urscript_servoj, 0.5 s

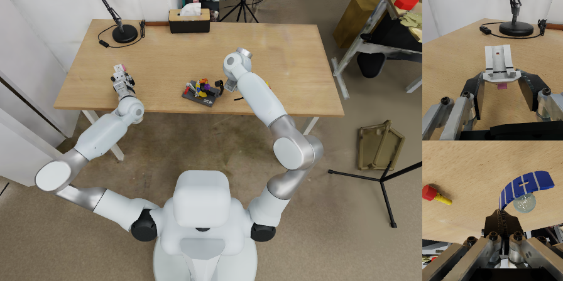R joints -87 -77 67 71 25 22 -66, 642 -181 96, 62 -23 -75, 48 87 13, 3. L joints 98 33 -78 -103 -133 4 -60, 665 411 69, 88 40 -26, 43 -90 7, 38. Camera -131 -18 877, 48 -1 -88, 0 -100 1
servoj([-1.5178, -1.3508, 1.1672, 1.2348, 0.4356, 0.3869, -1.1597]) # right
rq_move(248) # right
servoj([1.7030, 0.5736, -1.3582, -1.7922, -2.3256, 0.0619, -1.0471]) # left
rq_move(158) # left

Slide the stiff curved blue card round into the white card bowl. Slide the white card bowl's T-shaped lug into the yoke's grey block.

servoj([-1.4261, -1.2758, 1.2340, 1.4191, 0.2413, 0.1933, -1.0208]) # right
rq_move(255) # right
servoj([1.6498, 0.4904, -1.4085, -1.8459, -2.3437, 0.1546, -0.8510]) # left
rq_move(187) # left
